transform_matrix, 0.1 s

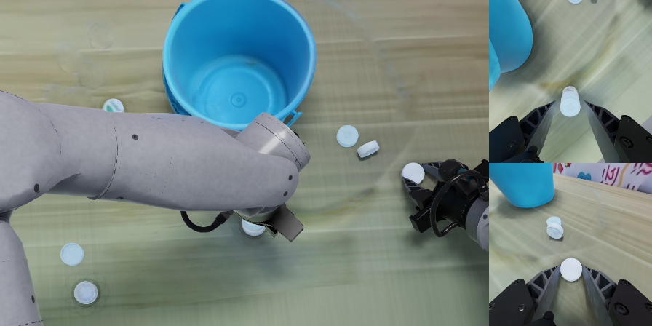R 344 -274 16, 61 35 -71, 50 -86 0, 32. L 300 -23 70, 0 0 -100, -77 -64 0, 45. Camera 100 15 1097, 26 -3 -97, -12 -99 0
right matrix: 0.614 0.502 0.609 0.344 0.358 -0.865 0.352 -0.274 0.703 0.002 -0.711 0.016; gripper: 0.032
left matrix: 0.641 -0.767 0.003 0.300 -0.767 -0.641 -0.003 -0.023 0.004 -0.001 -1.000 0.070; gripper: 0.045

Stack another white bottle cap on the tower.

right matrix: 0.613 0.503 0.610 0.344 0.359 -0.864 0.352 -0.273 0.704 0.003 -0.710 0.035; gripper: 0.025
left matrix: 0.628 -0.778 0.003 0.299 -0.778 -0.628 -0.009 -0.021 0.009 0.004 -1.000 0.090
